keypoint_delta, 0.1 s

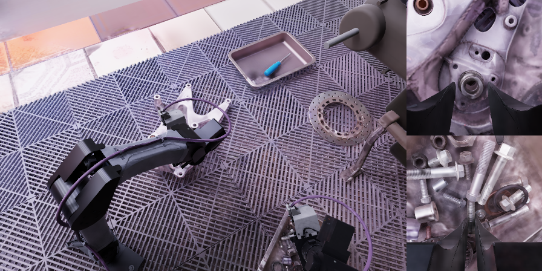R 297 783 58, 16 92 34, 95 -24 21, 8. L -79 744 357, -36 74 57, 87 4 49, 40. Camera 804, 0 87 49, 100 0 0

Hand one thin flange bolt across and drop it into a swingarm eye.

R500498500509498504493501500 L500500500496500498504500502
